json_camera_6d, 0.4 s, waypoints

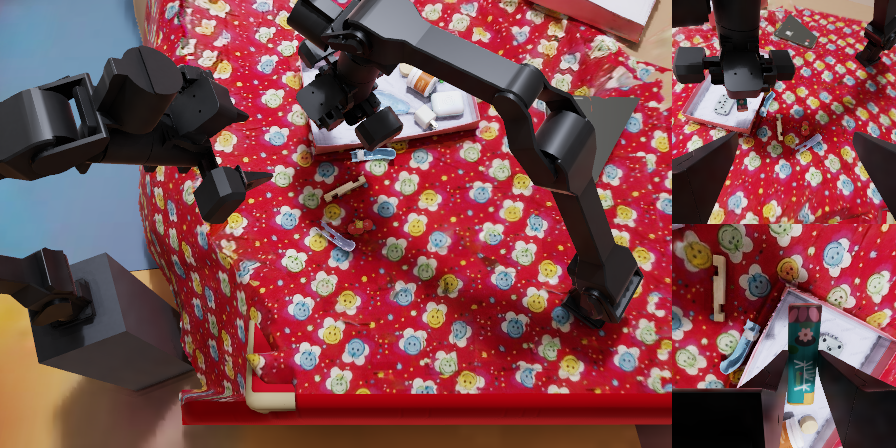R 11 -179 927, -15 23 96, -57 -82 11, 17. L -104 -95 732, 71 -3 70, 38 86 -35, 86. Camera 934, -2 -35 -94
{"right": {"position": [0.011, -0.179, 0.927], "rotation": [-0.809, 0.531, -0.251, -0.569, -0.815, 0.109], "gripper": 0.017}, "left": {"position": [-0.104, -0.095, 0.732], "rotation": [0.589, -0.514, -0.624, 0.378, 0.857, -0.349], "gripper": 0.086}}

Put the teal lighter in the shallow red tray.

{"right": {"position": [0.009, -0.181, 0.949], "rotation": [-0.814, 0.529, -0.239, -0.566, -0.814, 0.127], "gripper": 0.000}, "left": {"position": [-0.104, -0.095, 0.732], "rotation": [0.587, -0.515, -0.625, 0.378, 0.857, -0.351], "gripper": 0.086}}
